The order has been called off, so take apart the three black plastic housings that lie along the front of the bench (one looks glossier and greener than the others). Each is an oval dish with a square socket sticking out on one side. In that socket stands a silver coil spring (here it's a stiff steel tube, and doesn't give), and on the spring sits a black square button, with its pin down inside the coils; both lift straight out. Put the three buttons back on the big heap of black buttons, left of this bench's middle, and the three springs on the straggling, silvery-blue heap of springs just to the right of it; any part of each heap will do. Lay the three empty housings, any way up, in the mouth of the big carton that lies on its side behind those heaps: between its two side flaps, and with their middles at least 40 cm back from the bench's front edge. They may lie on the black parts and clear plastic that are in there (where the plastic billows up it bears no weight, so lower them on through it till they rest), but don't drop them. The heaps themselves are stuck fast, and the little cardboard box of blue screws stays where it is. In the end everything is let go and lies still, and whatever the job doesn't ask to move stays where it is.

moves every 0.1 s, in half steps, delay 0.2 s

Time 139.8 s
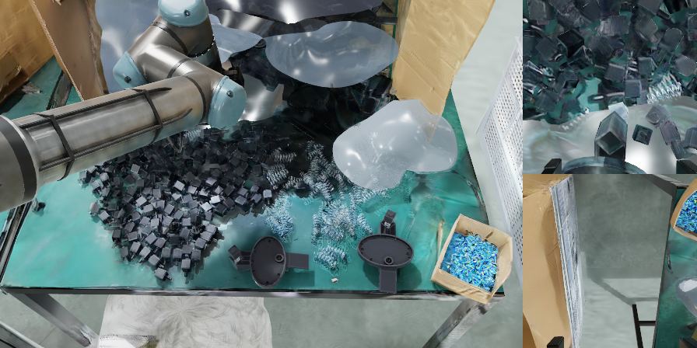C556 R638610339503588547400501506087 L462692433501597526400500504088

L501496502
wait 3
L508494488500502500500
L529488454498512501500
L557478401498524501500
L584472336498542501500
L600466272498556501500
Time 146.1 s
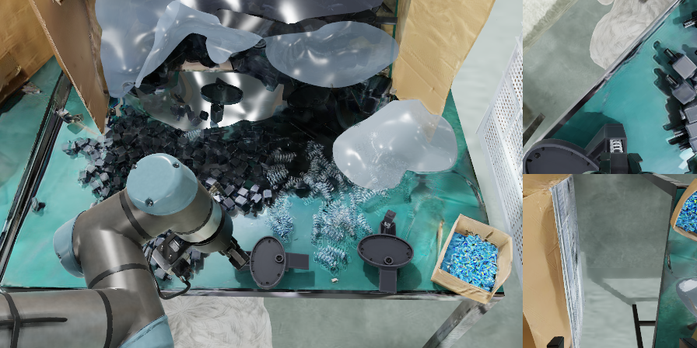C556 R638610339503588547400501506087 L477694341519597516434500575017

L500488500
L500492500
L500494500
L501496502
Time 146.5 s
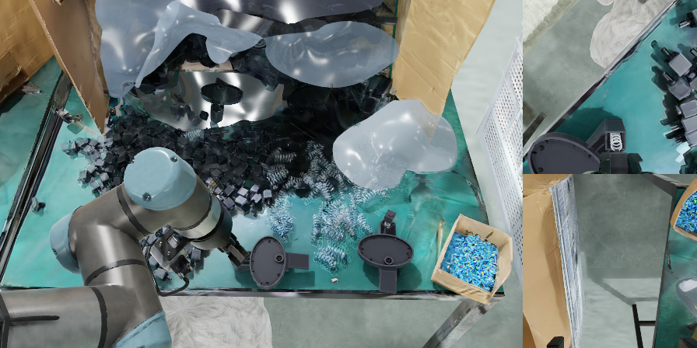C556 R638610339503588547400501506087 L477691341519597516434500575017

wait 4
L497500508
L483504530500506497490
L464506560502512493490
L440510593502520490490
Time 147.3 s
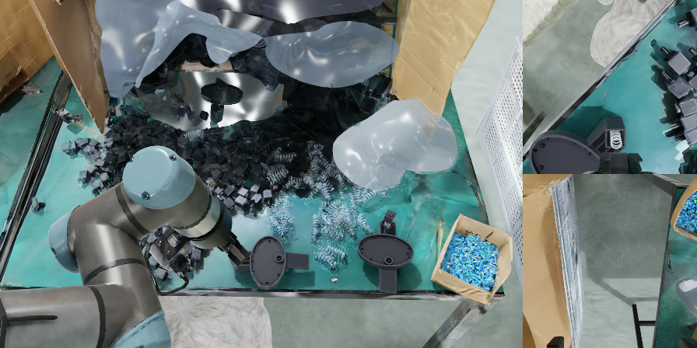C556 R638610339503588547400501506087 L477690342519597516434500575017

L415514622505526485490
L394514641508532482490
L379512648512534480490
L373510640516532481490
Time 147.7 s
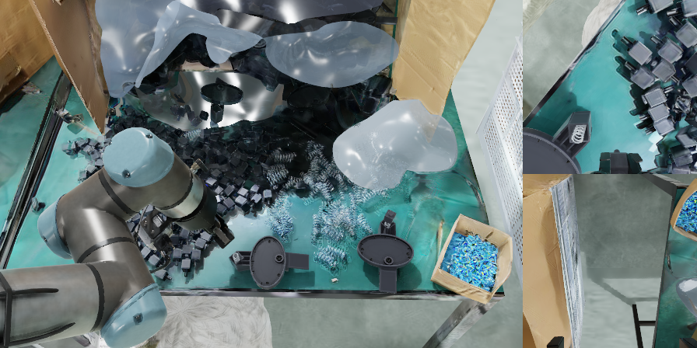C556 R638610339503588547400501506087 L470691353525595516441502581017

L381508623517528483490
L403506593515522487490
L434504561511514491490
L459504535506508495490
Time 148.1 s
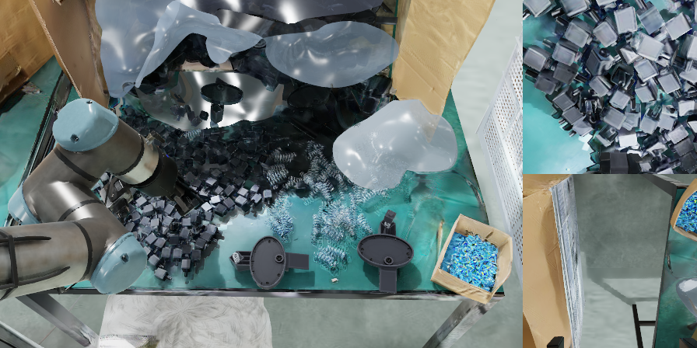C556 R638610339503588547400501506087 L457692368534592517451502587017

L479504518
L491504508
L495504504
hold
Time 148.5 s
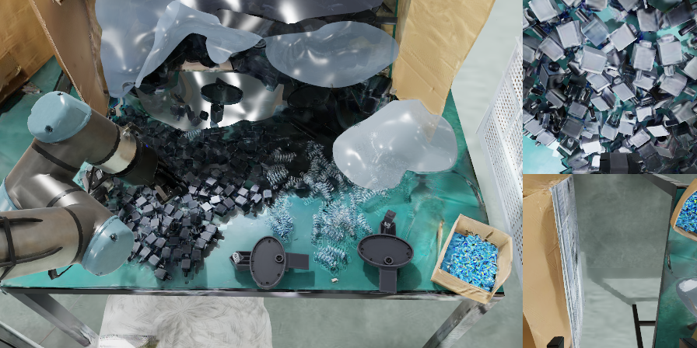C556 R638610339503588547400501506087 L450692374538591519455500589017

hold
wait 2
L502512499
L502520499
L502526499
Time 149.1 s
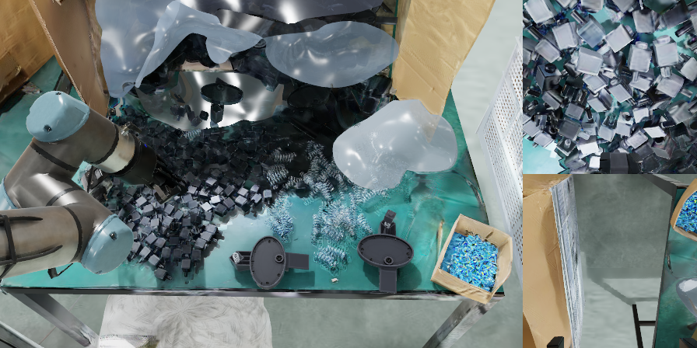C556 R638610339503588547400501506087 L450692374538591519455500589017

L500530497
L499530496
L499528496
L497524497
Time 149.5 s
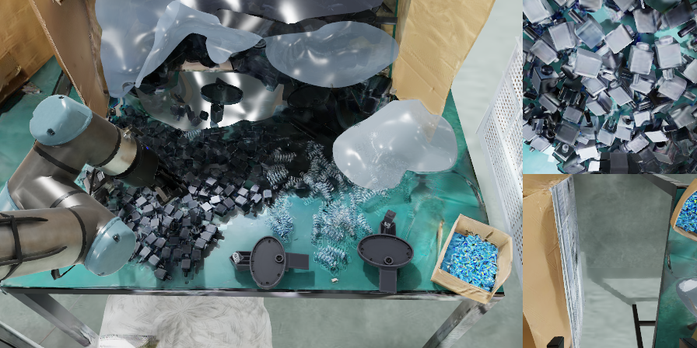C556 R638610339503588547400501506087 L450695375538591519455500589017

L499522498
L499516498500500500515
L500512497500500500515
L500506497500500500515
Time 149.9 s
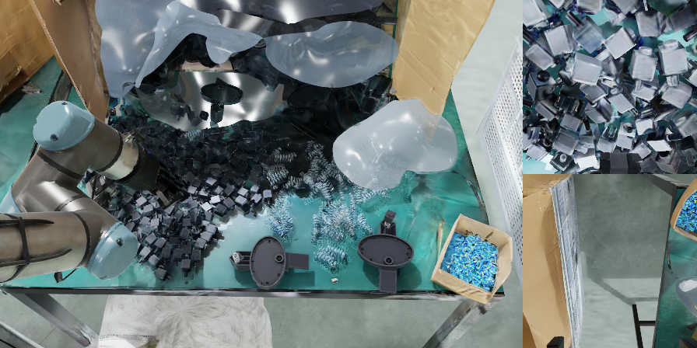C556 R638610339503588547400501506087 L450698374538591519455500589017

L500504497498500501515
L499502498498500501514
L499502498
hold
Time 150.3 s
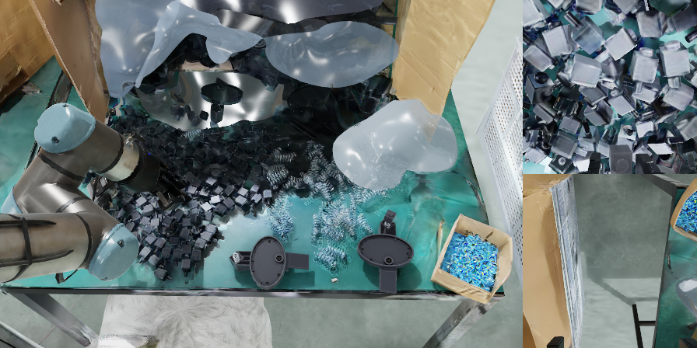C556 R638610339503588547400501506087 L450698374538591519455500589031

hold
hold
hold
hold
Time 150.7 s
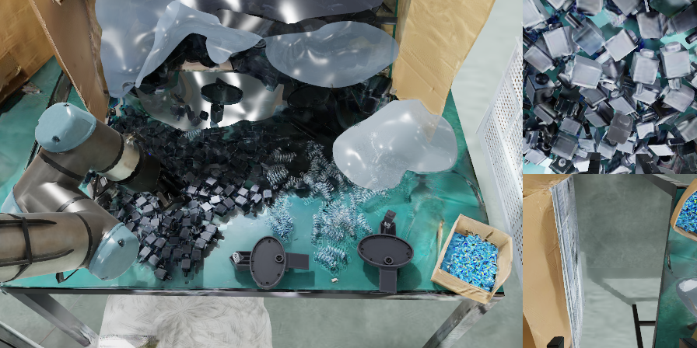C556 R638610339503588547400501506087 L450699374538591519455500589031

hold
L499488498500500500540
L500476500500500500540
L500464500500500500540
L500458500502500499540
L500466500502500499540
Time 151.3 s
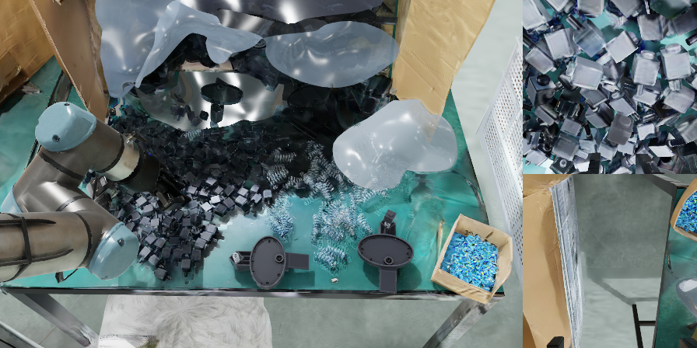C556 R638610339503588547400501506087 L450698374537591518455501589036

L500476500502500499534
L500484500502500499519
L501490502502500499517
L501494502500500500514
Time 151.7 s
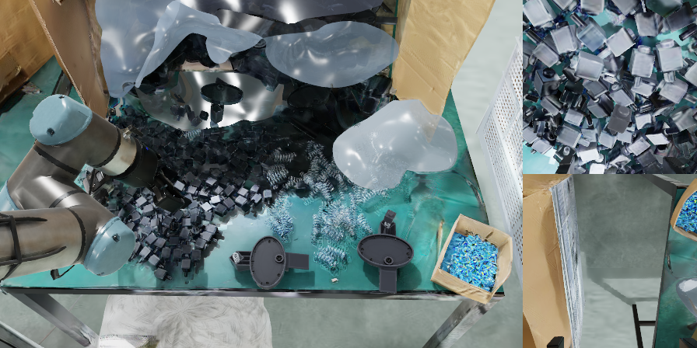C556 R638610339503588547400501506087 L450694374537591519455500589075

L501496502500500500505
hold
hold
hold
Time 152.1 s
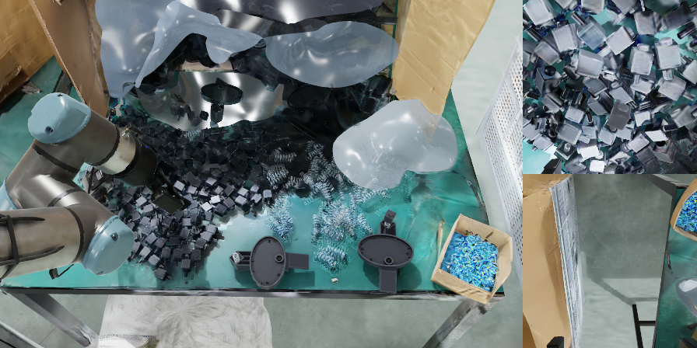C556 R638610339503588547400501506087 L450693374537591519455500589088

hold
L521500482500506503500
L570498437493516511500
L626492374488532523500
L665486317487544534500
L639486339489538530500
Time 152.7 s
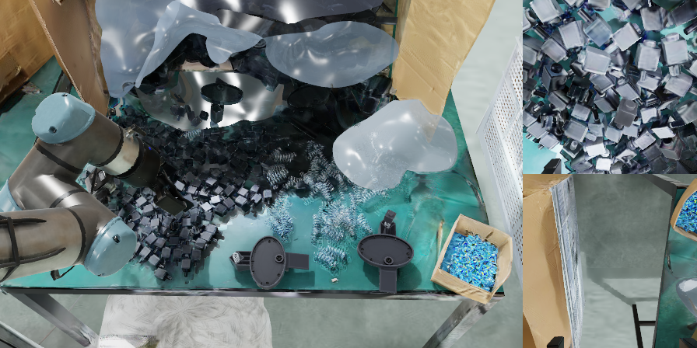C556 R638610339503588547400501506087 L455693370536592516459501591088

L630484326492540531500
L598484353494532526500
L568488392497524518500
L542492430498514513500
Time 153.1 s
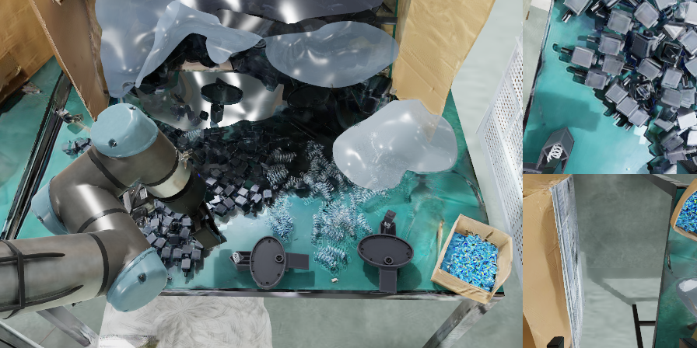C556 R638610339503588547400501506087 L473691349525597506475501597088

L522496461501508507500
L510498481
L503500492
hold
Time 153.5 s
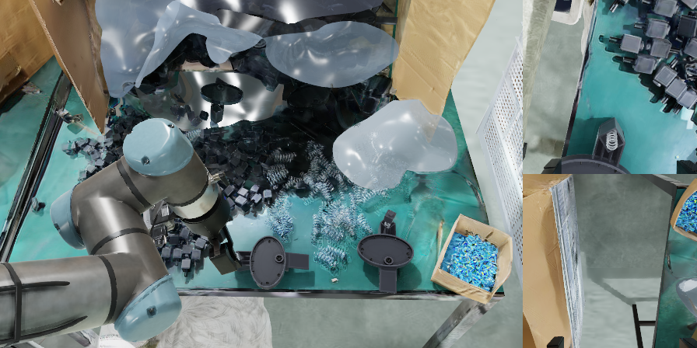C556 R638610339503588547400501506087 L478690341521598504480500598088

hold
hold
hold
hold
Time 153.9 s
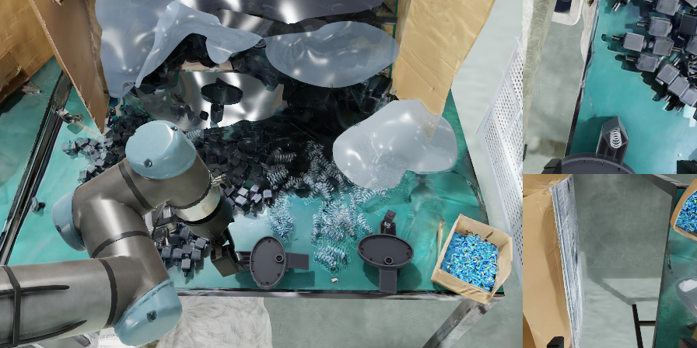C556 R638610339503588547400501506087 L478690341520598504481500598088

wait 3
L500510500497500508460
L500522500496500517460
L498534501494500524460
L498542501495500528490
L498548501495500531460
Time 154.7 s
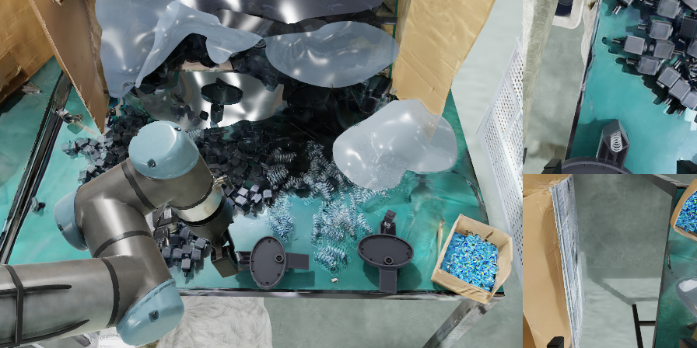C556 R638610339503588547400501506087 L477691341518598504481500598084

L498550501493502532474
L500542500495502525489
L500536500496502517491
L500524500498500510483
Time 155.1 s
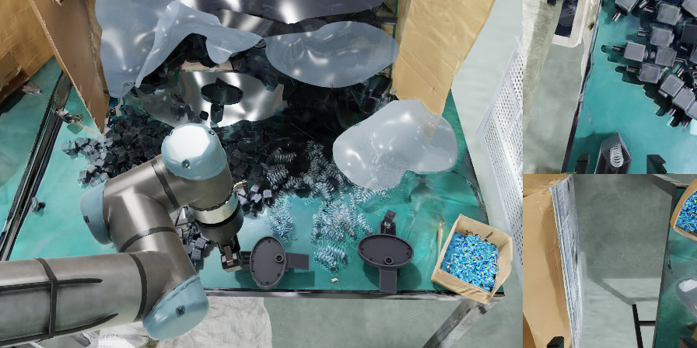C556 R638610339503588547400501506087 L477697341506600501481500598047

L501516502500500506487
L501510502500500503488
L501506502498500501488
L501504502500500500493
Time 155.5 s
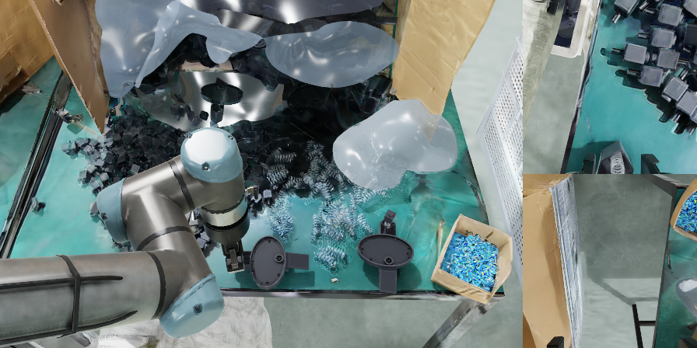C556 R638610339503588547400501506087 L477700341500600500481500598037

hold
hold
hold
hold
hold
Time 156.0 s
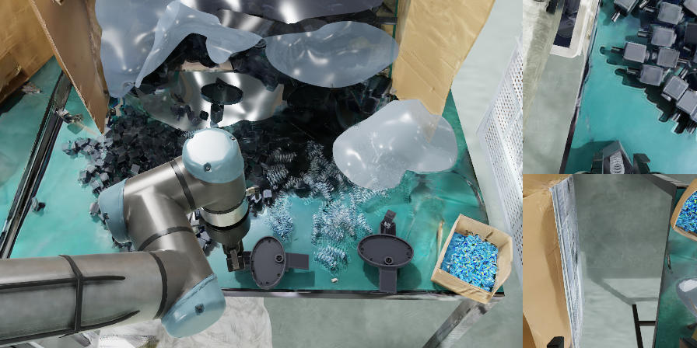C556 R638610339503588547400501506087 L477700341500600500481500598027

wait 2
L499500498498500501473
L500500500500500500473
L500498500500500500473
L502498499
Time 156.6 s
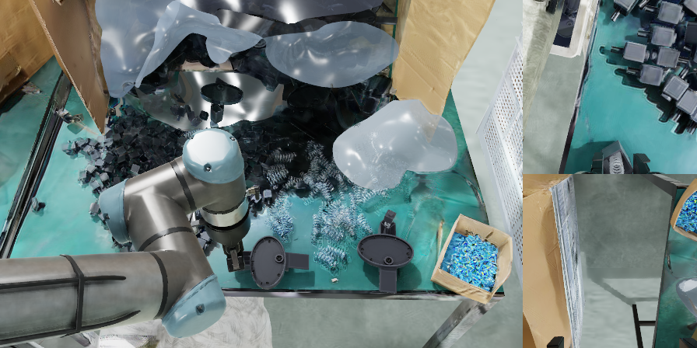C556 R638610339503588547400501506087 L477700341500600500481500598027

L502498499500500500481
L502498499500500500490
L502498499500500500490
L502498499500500500490
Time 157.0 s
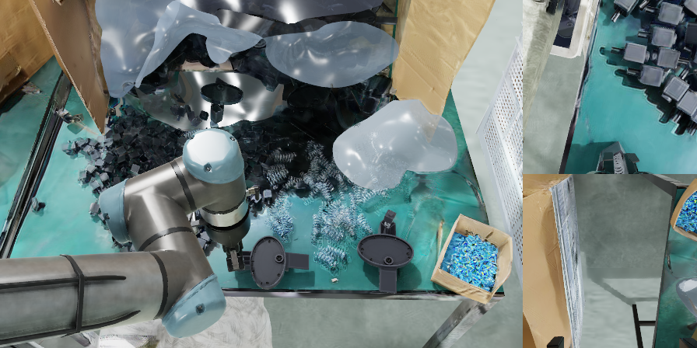C556 R638610339503588547400501506087 L477701341499600500481500598012

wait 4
L501486502
L501474502
L501462502
L501454502
L501460502
L501458502
L501456502
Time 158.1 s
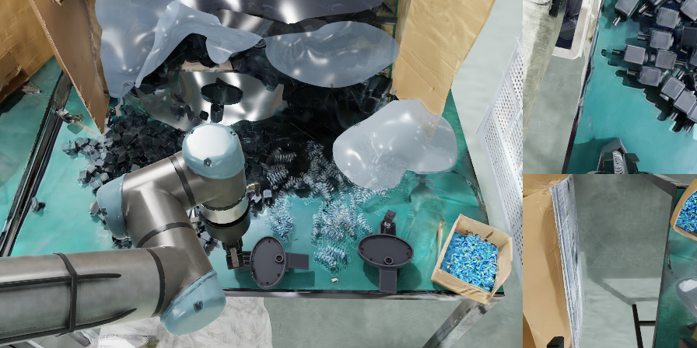C556 R638610339503588547400501506087 L477697341499600500481500598012

L498454501
L498450501
L498458501
L500468503
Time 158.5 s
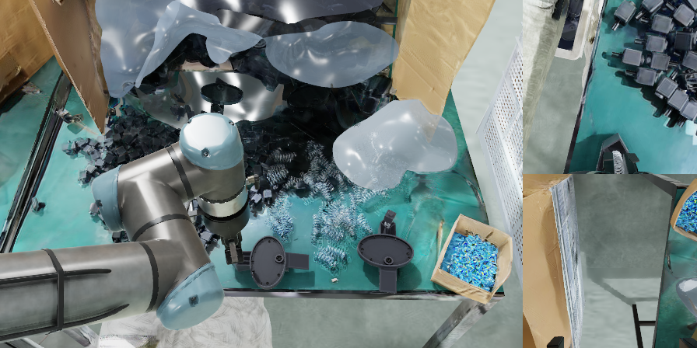C556 R638610339503588547400501506087 L477692341499600500481500598012

L501480502
L501488502
L501494502
L500496503
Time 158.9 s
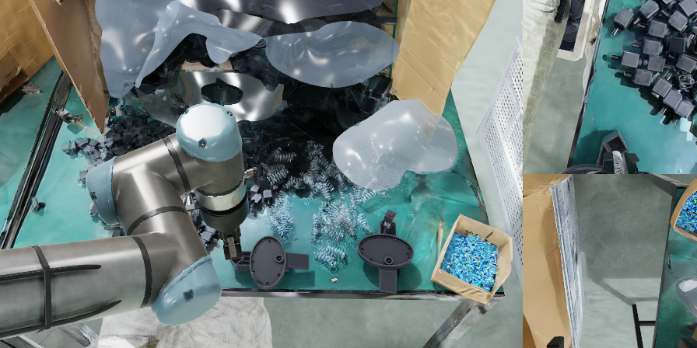C556 R638610339503588547400501506087 L477688341499600500481500598012

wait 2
L503498503
L509500508503494500490
L520500514506486500490
L532502522510476499490
L549506529516466500490
L564506538520458499490
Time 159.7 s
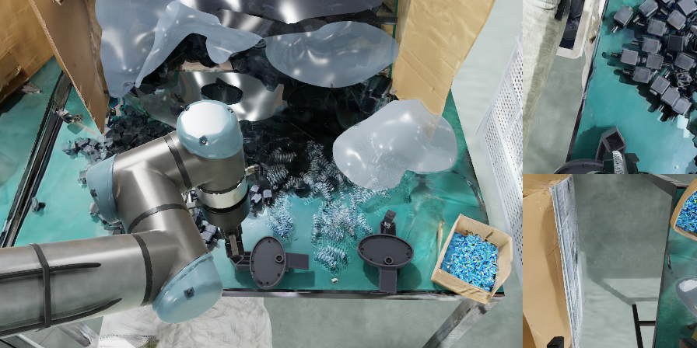C556 R638610339503588547400501506087 L478687341500600501479499598012

L577506544523448496490
L590506550526442494490
L599506552528434489490
L609504551529430488490
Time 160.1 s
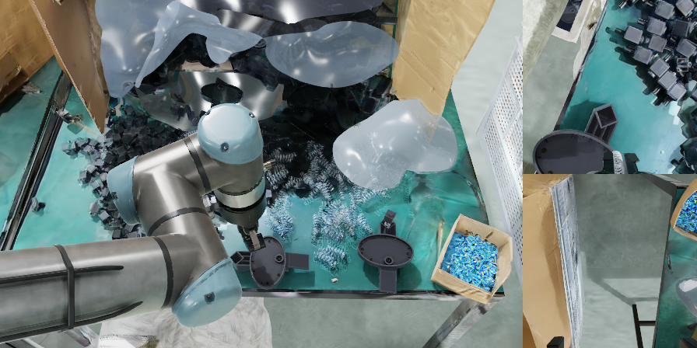C556 R638610339503588547400501506087 L487687346500600509460491591012

L615504552531426484490
L621504549533424480490
L624504547532424476490
L624502544532424473490
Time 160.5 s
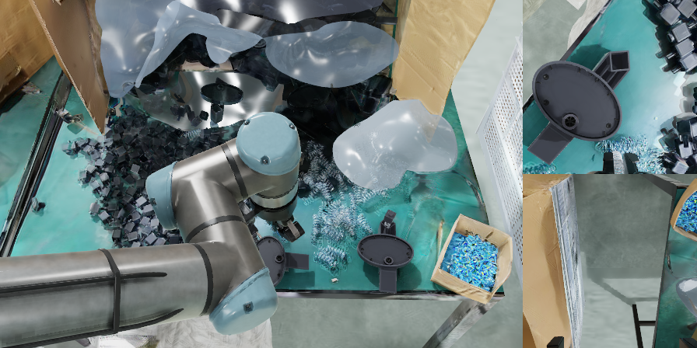C556 R638610339503588547400501506087 L498688352500598520438484577012

L622502538529426470490
L618502533528430468490
L610502527527434467490
L603500522524440466490
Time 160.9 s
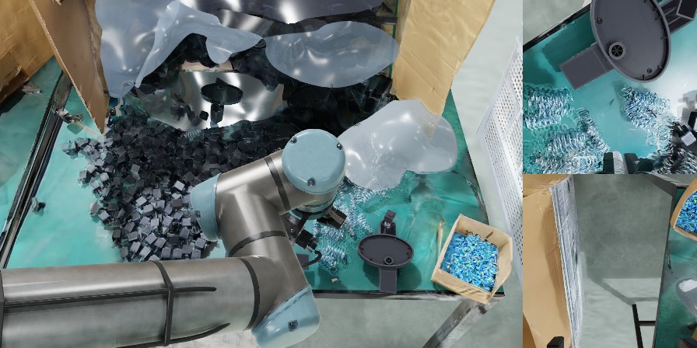C556 R638610339503588547400501506087 L515687358502594535414484548012

L591500517521446469490
L577500513518454472490
L562502511515464477490
L545502506510474484490
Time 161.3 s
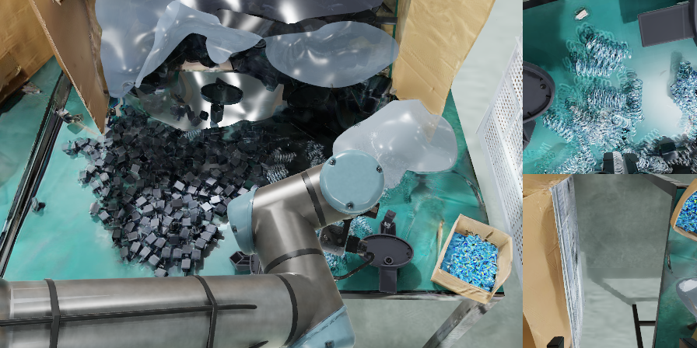C556 R638610339503588547400501506087 L525687360505590544404492526012

L529504504507484489490
L518504503503490495490
L510504502503494497490
L504504502
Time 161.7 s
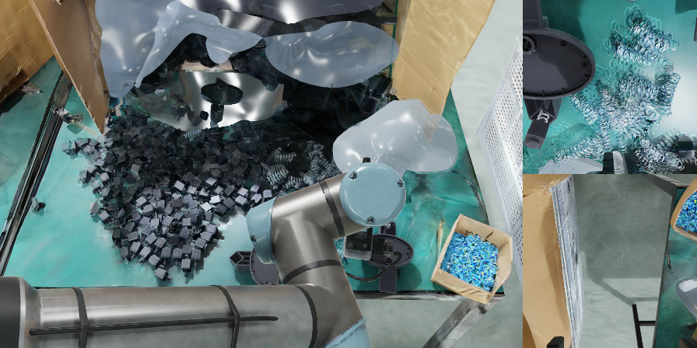C556 R638610339503588547400501506087 L531687361506587549401499514012

L501504502
L500504500
L500504500
L500506500
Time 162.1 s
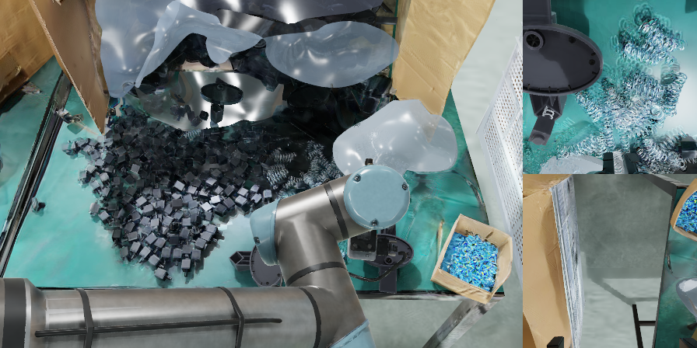C556 R638610339503588547400501506087 L532687361506587550401500512012

L498504501
L498504501
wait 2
L498514501
L498524501
L500532500
L498530501
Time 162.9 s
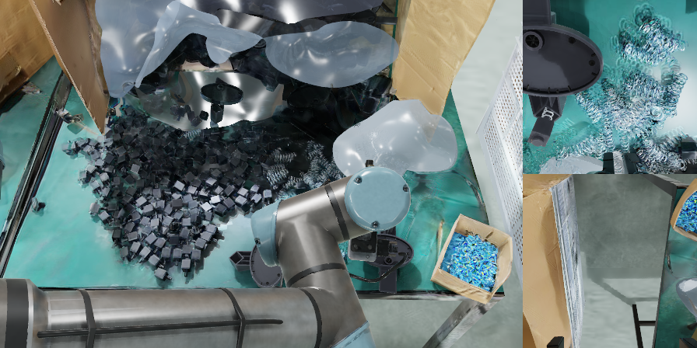C556 R638610339503588547400501506087 L532688361506587550401500512012

L498530501
L498530501
L498530501
L497528500
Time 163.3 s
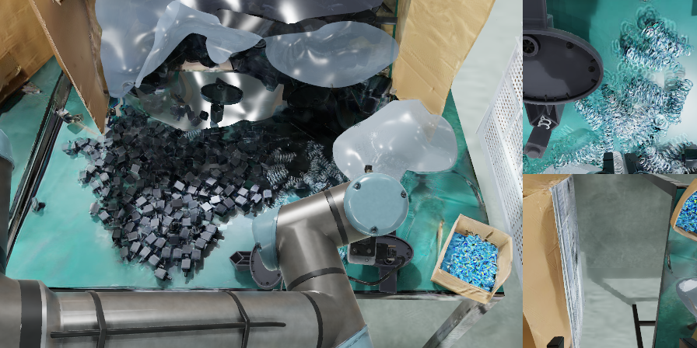C556 R638610339503588547400501506087 L532691361506587550401500512012

L497526500
L497522500
L498518501
L498514501500500500515
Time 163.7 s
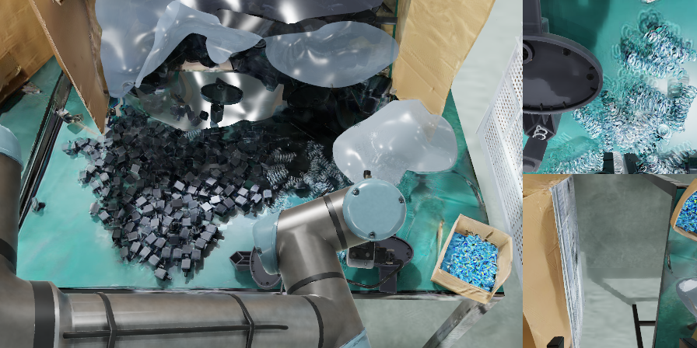C556 R638610339503588547400501506087 L532694361506587550401500512012

L500510500500500500515
L498506501500500500515
L498504501500500500515
L497502500500500500513
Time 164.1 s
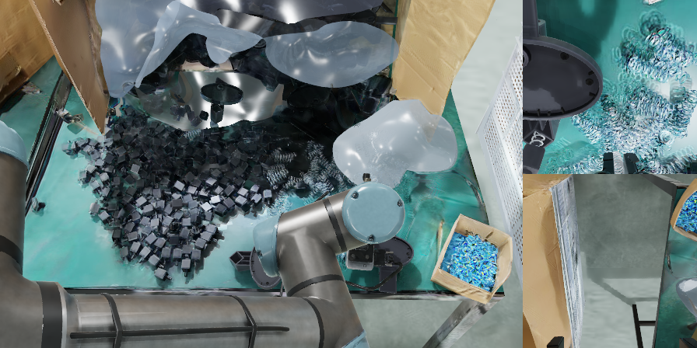C556 R638610339503588547400501506087 L532696361506586550401500512012

hold
hold
hold
hold
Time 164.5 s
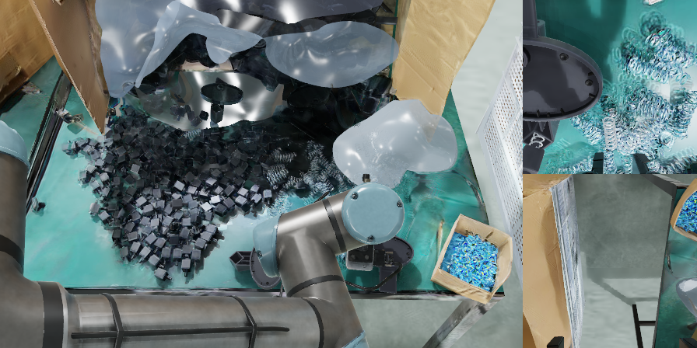C556 R638610339503588547400501506087 L532696361506586550401500512026

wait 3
L501486502500500500540
L501474502500500500540
L501462502500500500540
L503458500499500498540
L503466500499500498540
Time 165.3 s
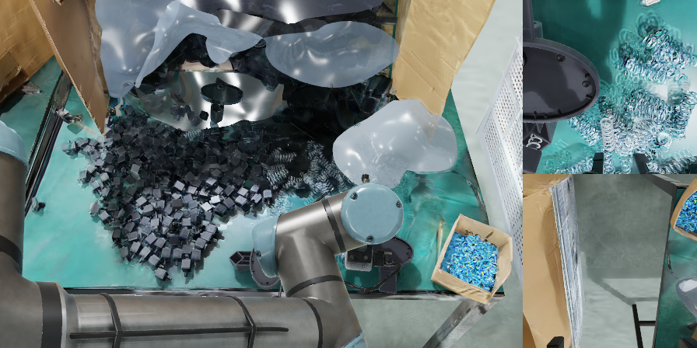C556 R638610339503588547400501506087 L532696361505587550401499512030

L503476500499500498539
L503484500500500500524
L503490500500500500522
L501494502500500500519
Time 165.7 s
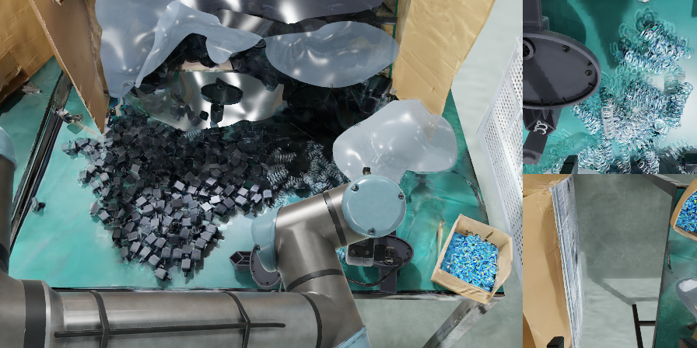C556 R638610339503588547400501506087 L532692361506587549401500512070

L500496500500500500508
hold
hold
hold
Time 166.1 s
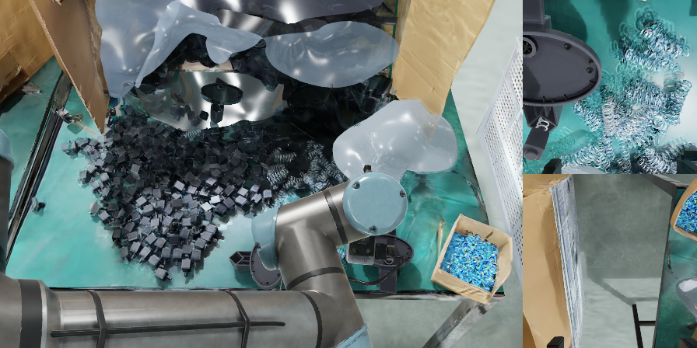C556 R638610339503588547400501506087 L532691361506587549401500512088

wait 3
L494504500498506501500
L484506500495512504500
L473510499492518506500
L462514498489526509500
L451516498487534509500
L441520495483542511500
L431520493483548511500
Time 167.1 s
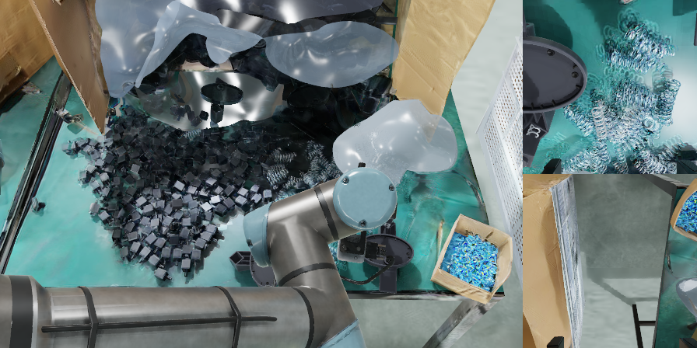C556 R638610339503588547400501506087 L529692361507588547402498519088

L423520490481556511500
L417520486482562510500
L413520482481568508500
L410518477483572504500
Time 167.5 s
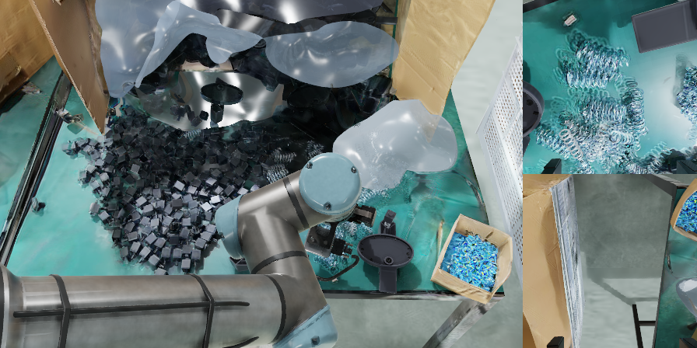C556 R638610339503588547400501506087 L521694360511592538408495538088

L407514471484576503500
L406512467486578499500
L405508463489580496500
L405504460491580492500
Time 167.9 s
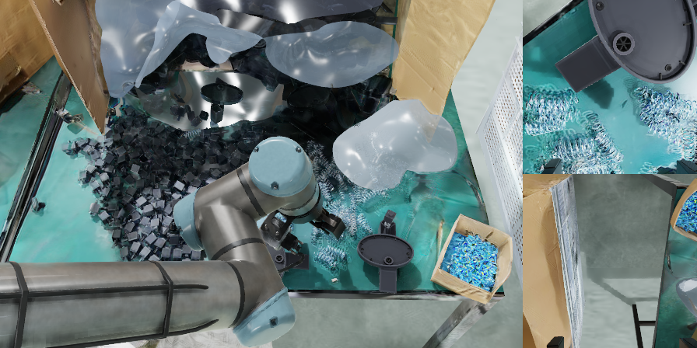C556 R638610339503588547400501506087 L509696357519595525425497567088

L407500456494580490500
L411498455497580487500
L414494452500576484500
L420492453501574483500
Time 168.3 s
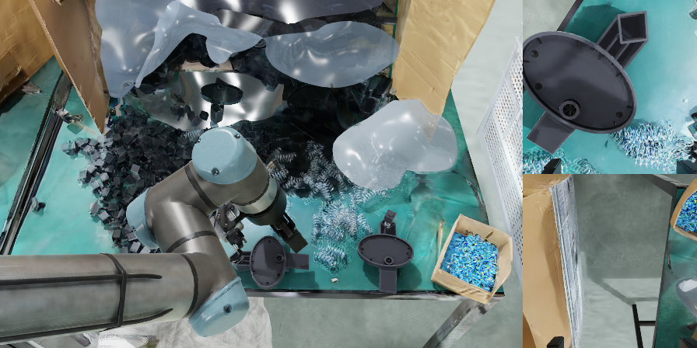C556 R638610339503588547400501506087 L498697352528595513452502587088

L424490451506568482500
L431488453506564482500
L437488457507558481500
L446488462507550484500
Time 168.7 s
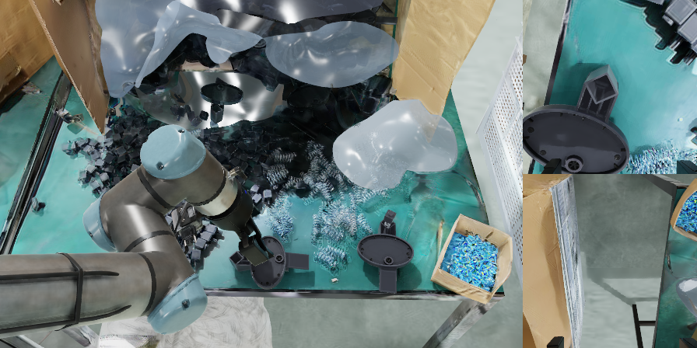C556 R638610339503588547400501506087 L490696347537593505477504597088

L455490465507542484500
L464492473505534488500
L475494480505524490500
L484496487503516495500
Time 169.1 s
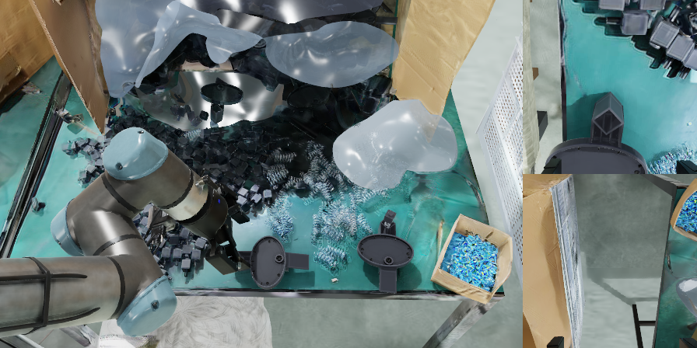C556 R638610339503588547400501506087 L482694342544590498501502600088

L491498492502508496500
L495500497
L496500498
hold
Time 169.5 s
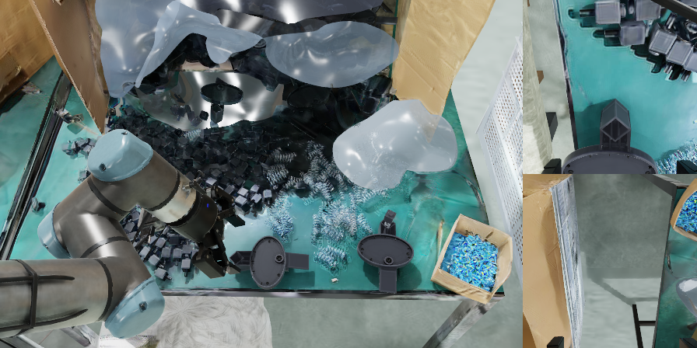C556 R638610339503588547400501506087 L480693341546589496507500600088

hold
hold
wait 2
L500514500500500500470
L500526500500500500470
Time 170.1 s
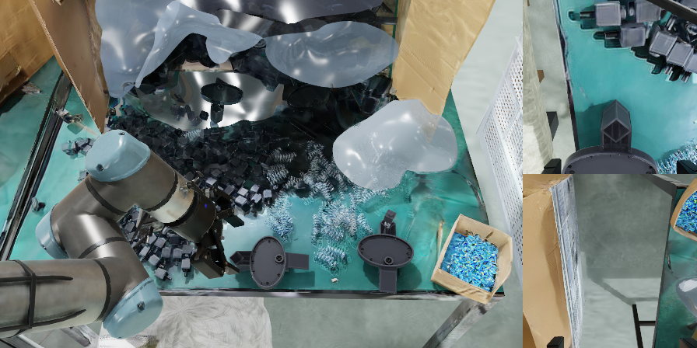C556 R638610339503588547400501506087 L480693341547588496507500600088

L500536500500500500470
L499538498
L499542498498500501478
L499544498498500501494
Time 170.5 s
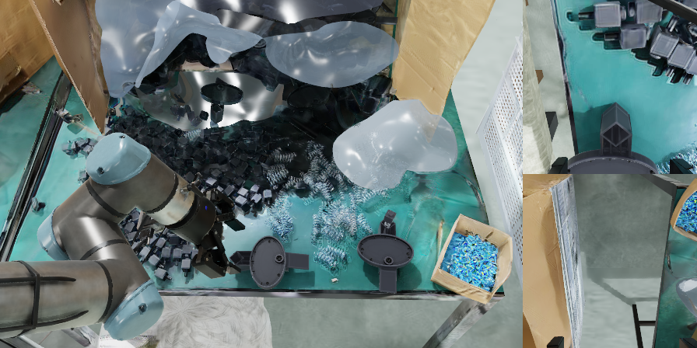C556 R638610339503588547400501506087 L480696341547588497507500600065

L499548498
L500542500
L500538500
L500532500
